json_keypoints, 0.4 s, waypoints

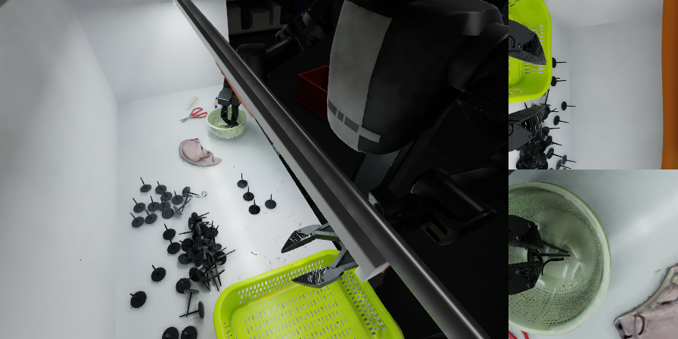R 241 -490 40, 10 -13 -99, 80 -58 15, 15. L 382 228 207, 95 -16 -27, -17 -99 -1, 56. Camera 531 371 700, -29 -61 -74, -90 43 0
{"right": {"points": [229.8, -474.9, 158.6, 227.3, -480.1, 37.5, 255.6, -500.7, 43.0]}, "left": {"points": [268.3, 247.0, 239.5, 376.1, 190.7, 206.9, 388.6, 265.6, 207.5]}}

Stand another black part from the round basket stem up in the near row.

{"right": {"points": [245.0, -474.7, 151.5, 233.8, -480.2, 30.8, 261.1, -501.7, 34.3]}, "left": {"points": [268.3, 247.0, 239.5, 376.0, 190.7, 206.9, 388.6, 265.5, 207.5]}}
